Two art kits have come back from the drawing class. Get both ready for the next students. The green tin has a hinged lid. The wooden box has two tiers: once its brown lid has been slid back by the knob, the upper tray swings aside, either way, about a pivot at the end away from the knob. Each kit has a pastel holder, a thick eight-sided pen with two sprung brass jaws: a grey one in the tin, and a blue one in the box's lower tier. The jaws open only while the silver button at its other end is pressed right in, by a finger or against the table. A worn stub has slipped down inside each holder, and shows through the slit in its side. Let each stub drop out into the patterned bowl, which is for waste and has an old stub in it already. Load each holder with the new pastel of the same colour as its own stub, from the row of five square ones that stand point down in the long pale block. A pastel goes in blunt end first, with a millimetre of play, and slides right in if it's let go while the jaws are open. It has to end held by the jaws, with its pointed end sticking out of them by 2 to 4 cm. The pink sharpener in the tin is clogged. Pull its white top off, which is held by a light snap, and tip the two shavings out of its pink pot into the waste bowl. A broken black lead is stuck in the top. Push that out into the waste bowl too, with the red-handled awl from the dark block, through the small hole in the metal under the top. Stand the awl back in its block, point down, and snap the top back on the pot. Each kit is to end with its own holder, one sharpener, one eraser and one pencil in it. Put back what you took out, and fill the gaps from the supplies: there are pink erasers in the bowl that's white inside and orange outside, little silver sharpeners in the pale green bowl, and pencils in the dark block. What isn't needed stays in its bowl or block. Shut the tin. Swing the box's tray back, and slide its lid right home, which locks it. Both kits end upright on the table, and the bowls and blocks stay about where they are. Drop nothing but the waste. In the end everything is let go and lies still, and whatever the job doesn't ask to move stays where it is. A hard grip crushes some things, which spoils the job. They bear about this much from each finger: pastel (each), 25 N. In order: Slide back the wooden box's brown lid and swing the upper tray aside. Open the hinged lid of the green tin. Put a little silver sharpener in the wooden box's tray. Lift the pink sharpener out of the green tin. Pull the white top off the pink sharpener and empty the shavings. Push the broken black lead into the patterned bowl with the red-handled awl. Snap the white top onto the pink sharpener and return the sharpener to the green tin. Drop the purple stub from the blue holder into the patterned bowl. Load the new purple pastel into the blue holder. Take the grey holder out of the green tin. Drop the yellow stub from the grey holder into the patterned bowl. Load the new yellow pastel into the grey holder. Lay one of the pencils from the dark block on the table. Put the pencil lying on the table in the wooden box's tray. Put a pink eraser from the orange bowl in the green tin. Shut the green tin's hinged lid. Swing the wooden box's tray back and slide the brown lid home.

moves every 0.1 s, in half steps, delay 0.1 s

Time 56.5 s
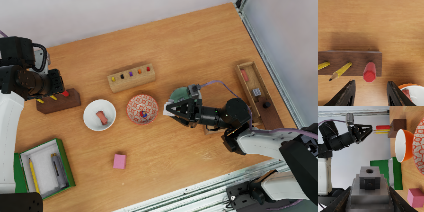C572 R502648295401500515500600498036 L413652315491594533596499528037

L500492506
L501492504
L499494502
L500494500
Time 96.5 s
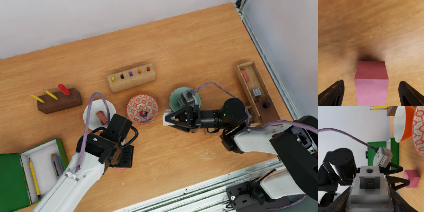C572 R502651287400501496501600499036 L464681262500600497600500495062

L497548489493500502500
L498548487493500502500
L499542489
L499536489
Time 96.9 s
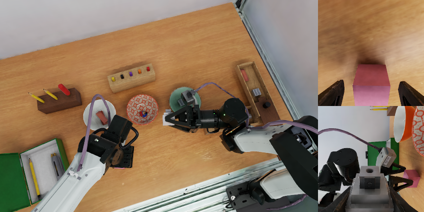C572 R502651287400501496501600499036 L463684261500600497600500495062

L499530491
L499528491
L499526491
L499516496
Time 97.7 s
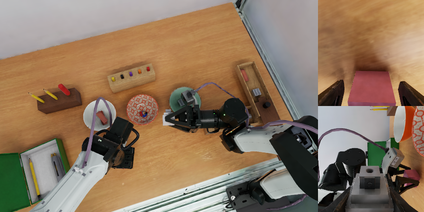C572 R502651287400501496501600499036 L463688261499600495600500495062

hold
hold
L499498497500500500464
L499498497500500500464
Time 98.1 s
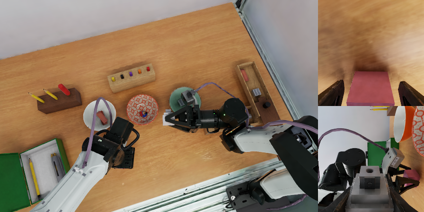C572 R502651287400501496501600499036 L464688261500600495600500494056

L498498499500500500477
L498498499500500500492
L500498500500500500492
L498498499500498500492
R464500486501484498490 L498484499
R430500475503468499490 L500470500
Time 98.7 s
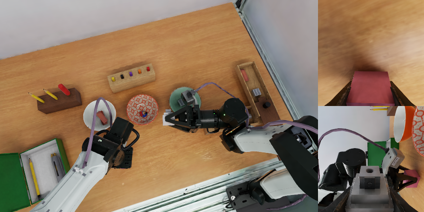C572 R502651287400501496501600499036 L463688261500600495600500494035

R410500471503460499490 L502422513507486483490
R409508462501456498490 L506374527514474469490
R438514465497466495490 L515332551527460448490
R456512473497474495490 L513314563533450437490
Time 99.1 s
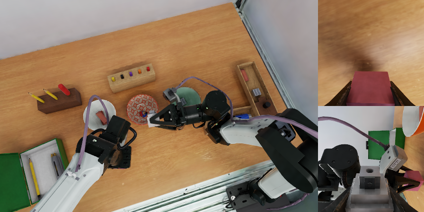C572 R489649284402500479500600502036 L464680262507600498600493500035

R475510479497484495490 L516332560528450425490
R486510485499490497490 L522354555524454418490
R493512489497494497490 L529372562522460411490
R494512492499494497490 L534376572527462408490
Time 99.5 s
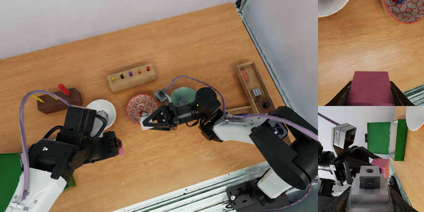C572 R486650282404501471500600501036 L465658270537591517589460522035

R494510492 L538380586534472402490
R494508492 L538388592537480396490
R496506494 L536408598538494395490
R497504495 L535420606542504394490
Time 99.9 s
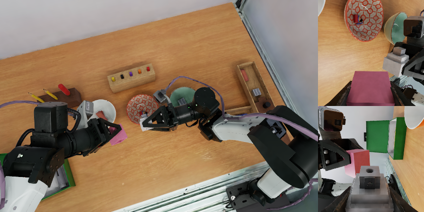C572 R485651282405501470501600501036 L468647280566567535559425531035

L535454612545520399490
L533486613548532404490
L533516601548542421490
L534540591551548432490
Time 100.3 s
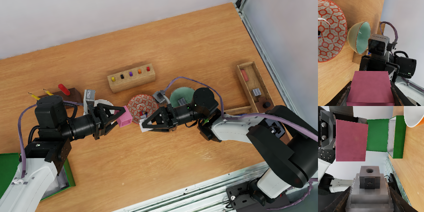C572 R485651281405502469501600501036 L473648294586532540523406525035

L546534565548544450490
L561528540543536463490
L559504513541530475490
L553468492540520486490
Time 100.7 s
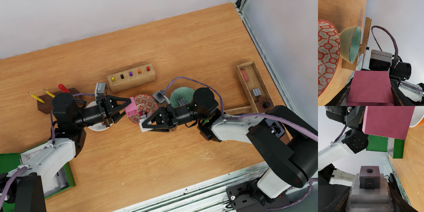C572 R485651281405502469501600501036 L478660303594510532504402519035

L537438484538514491490
L517440487533506496490
L505456491524504497490
L502462494520502498490
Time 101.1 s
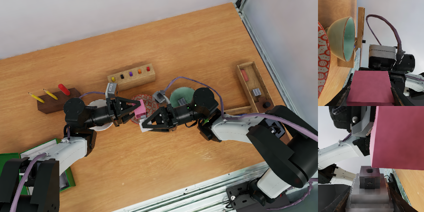C572 R485651281405502469501600501036 L485659301596503526500400510035

L498460499517500499490
L498462499517500499490
L498464499517500499490
L498464499517500499490
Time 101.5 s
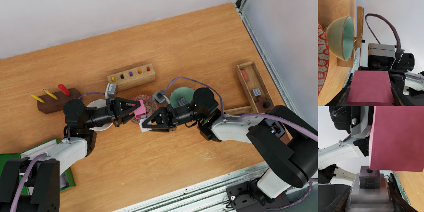C572 R485651281405502469501600501036 L485658301597502526500400509035

L498466499515500499490
L500474500511500499490
L500486500506500500490
hold
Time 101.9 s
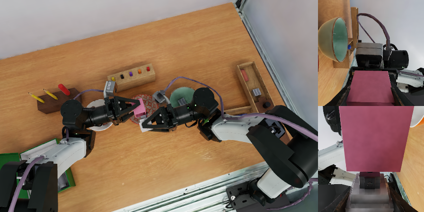C572 R485651281405502469501600501036 L485653301597500526499400502035

L499504502
L499504502
L500504500
L500504500
L500504500
L500504500
L500504500
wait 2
L506502496
L511502491
L514502488
L517496487
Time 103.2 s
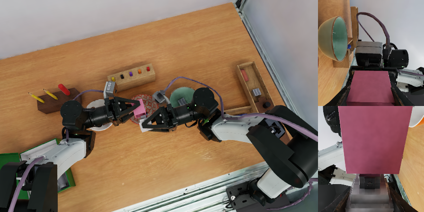C572 R485651281405502469501600501036 L485654300597500526499400503035

L514490488
L509488490
L507488492
L506490494
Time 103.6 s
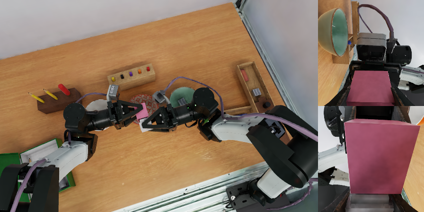C572 R485651281405502469501600501036 L487654297597501524500400504035

L507490492
L507490492506498500490
L507488490506500500490
L510488489506500500490
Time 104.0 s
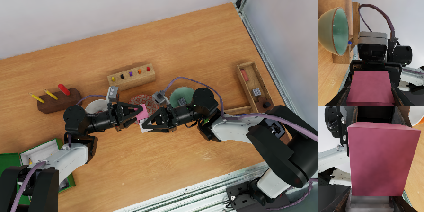C572 R485651281405502468501600501036 L487655297597501526500400505035

L509488490506500500490
R501500504 L509490490506502500490
R501500504 L511488493506502500490
R501500504 L511490493506504500490
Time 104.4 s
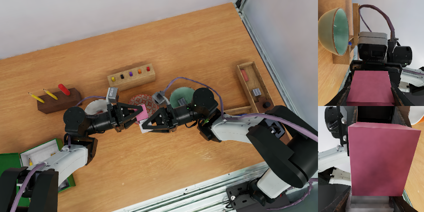C572 R485651280405502467501600501036 L487655296596501527500400505035

R501500504 L511488493506504500490
R499500504 L509488492506504500490
R499500504 L509490492506504500490
R499500504 L506492494506502500490
R499500504 L504494493506502500490
R499500504 L504494493
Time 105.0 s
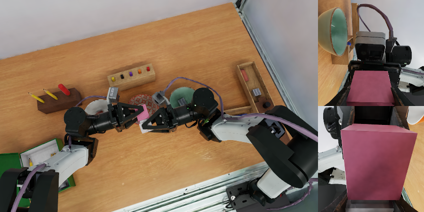C572 R485651280405501467501600501036 L487654296596501528500400504035

R499500504 L504494493
R501500504 L504496493
R501500504 L504496495
L501502496
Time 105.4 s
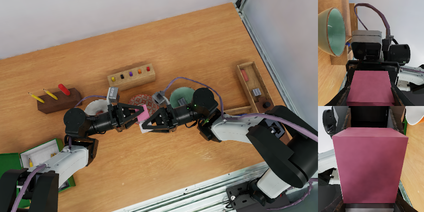C572 R485651281405501468501600501036 L488653296596500527500400501035

L501504498
L501504498
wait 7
L504502493
L506502487
L509502480
L510502476
L510500474
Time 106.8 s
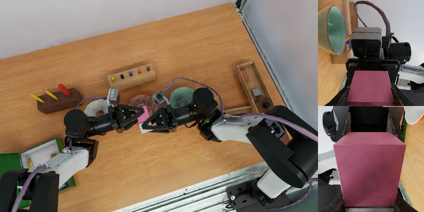C572 R485651280406502467502600500036 L488653294596500527500400501035

R499496502 L512498476
R499498504 L513498479
R500496506 L514500481
R499498508 L514500483498506499490
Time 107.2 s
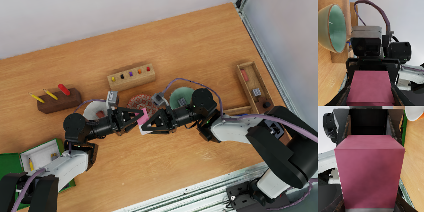C572 R485651279406502466502600500036 L488653293596500529500400501035

R499498508 L512498489498506499490
R499498508 L510498495498506499490
R499496508 L508498501498506499490
R499498508 L506498506498506499490
R500498506 L506498506498506499490
R500500506 L507500504498506499490
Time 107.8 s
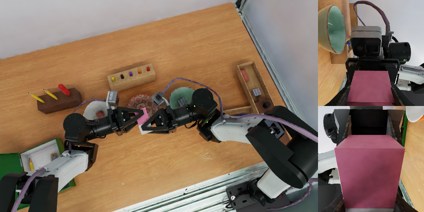C572 R485651280406501467501600501036 L488653294596500529500400500035

R499502502 L506504502496506501490
R500504500 L506506500496506501490
R500504500 L506506500496506501490
R500504500 L506506500496506501490
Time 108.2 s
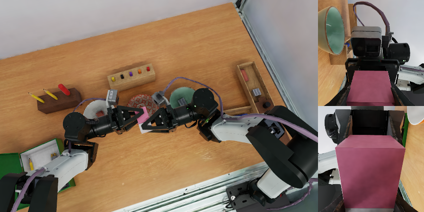C572 R485650280406501467500600502036 L488652294596500529500400500035

R500504500 L506506500496506501490
R499504497 L504506499498506499490
R499504497 L503506497
R499504496 L504506495
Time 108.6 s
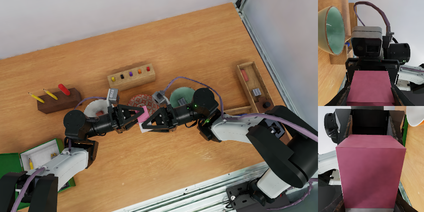C572 R485651281405501468501600502036 L488653295596500528500400501035

R497502495 L502504494
R497500495 L502502494
R499500496 L502500494
R497500495 L502500494
R497500495 L502500494
R499500496 L502500494
L502500494
L501500496
R499500496 L502500494
R499498496 L501500496
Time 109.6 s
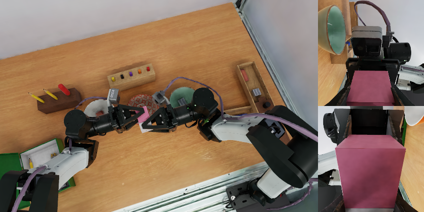C572 R485651281405502468501600501036 L488653295596500527500400501035

R499498496500498500531 L501500496
R499498496500498500531 L501500496
R500498494500498500524
R504496482501490503500 L481502526500482500490
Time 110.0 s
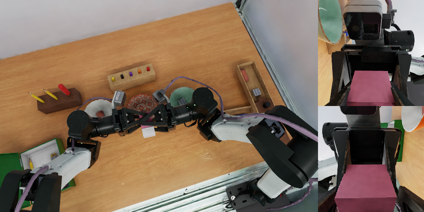C572 R484651283404502473502600500065 L492653290599500517499400501035

R504496480501488503500 L476502534499478502490
R506496481501490503500 L478502535497478501490
R505496483501490503500 L479502531497478501490
R508496488501492503500 L485502527497482501490
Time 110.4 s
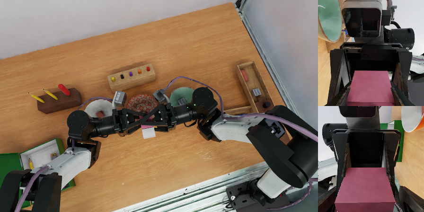C572 R484651283404502472502600500066 L491653290598499518499400501035

R511496491501494503500 L492502518497488501490
R540498507501510503500 L476502503500492500490
R566498517500524500500 L459502491
R591498525497538497500 L429504471498498514490
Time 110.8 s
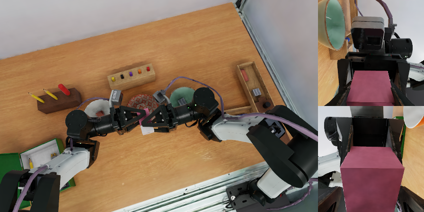C572 R487652282404502471502600500066 L488654293597500525499400504035

R596486529497544495500 L412498455496500526490
R596482529488548477500 L392496430487504548490
R598494529474552458500 L381506407477508564490
R599512525460556443500 L368534388463510576490
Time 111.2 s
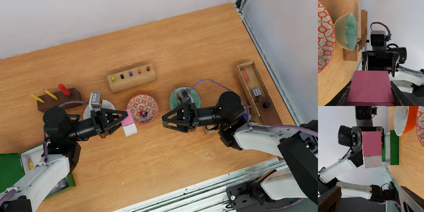C572 R502648287401505491505600497066 L474653292594512533511401504035

R599544517446556432500 L339548366450508591490
R604576517432558424500 L309542342444506604490
R612582517428560418500 L287528318440508615490
R622574512430562417470 L275518298435512624490
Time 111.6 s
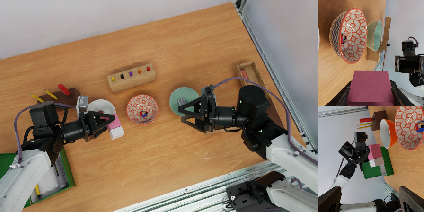C572 R514644292405527514523595479066 L460660289586536536532407516035

R627568503432560417470 L272516280430516627490
R628570493431558419481 L279516274422516624490
R628572488431556421500 L296518279421516615490
R630570487433556422500 L324518303425516602490
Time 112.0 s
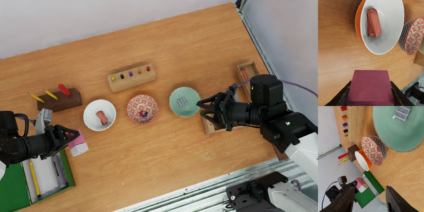C572 R529648298426561528541574447037 L427663272552580528572441537035

R630566487434558424500 L352522339434512588490
R631562485434560424500 L392524390452510564490
R627554484436560425500 L421526426468506547490
R631550485438560425500 L457524451479504527490
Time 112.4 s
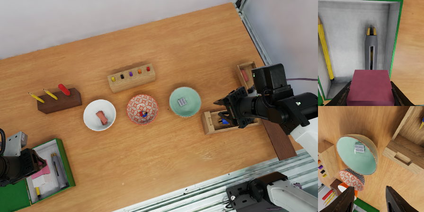C572 R544654300457587524542543420037 L404666251514599501589488544035

R637548485440562426500 L476520471488504517490
R616548478452550440500 L485508487497502510490
R588548474463536452500 L491502495
R558538470475522467500 L499498497
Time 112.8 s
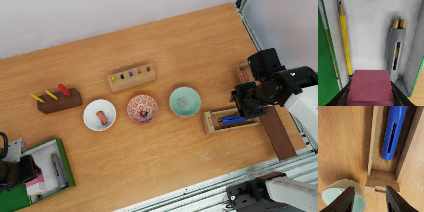C572 R560661303487599509527512405037 L400670246505600493590499543035

R542530474481516475500 L503496499
R533522475483510482500 L505496497
R527518475484508484500 L507496498
R523516474485506487500 L507496498
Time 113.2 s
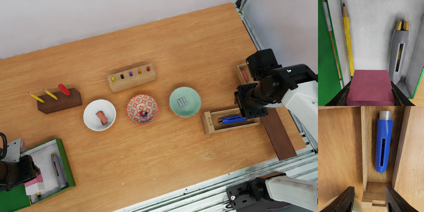C572 R563664303495600506522507403037 L399670246503600494590500543035

R521514473485504487500 L505498497
R521514473487504487500 L505500497
R519514473487504489500 L505500497
R516512476489504490500
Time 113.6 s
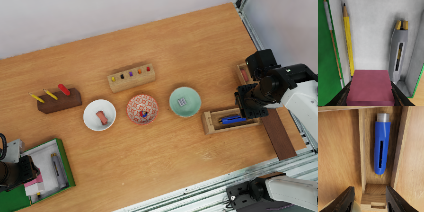C572 R564664302497600504521505402037 L399669246503600494590500543035

R512512481490502493500
R509510486491502495500
R504506493
R501502496
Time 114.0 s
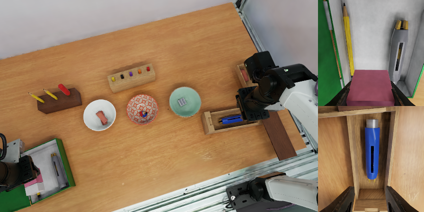C572 R566666300501600499520499402037 L399669246503600494590500543035

hold
hold
hold
hold
